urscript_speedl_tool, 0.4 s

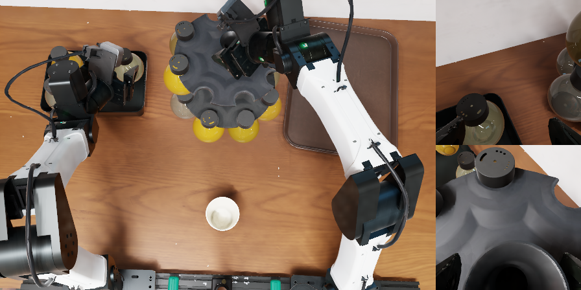R 31 659 451, -60 65 47, 60 -3 80, 73. L -204 730 447, 35 38 85, 92 4 -40, 59. Camera 905, 2 94 33, 100 -2 0

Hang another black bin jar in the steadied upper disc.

speedl(in_tool([0.000, 0.000, 0.000, 0.00, 0.00, 0.00]), a=5) # right
rq_move(56) # right
speedl(in_tool([-0.035, -0.040, 0.032, 0.14, -0.01, -0.06]), a=5) # left
rq_move(92) # left
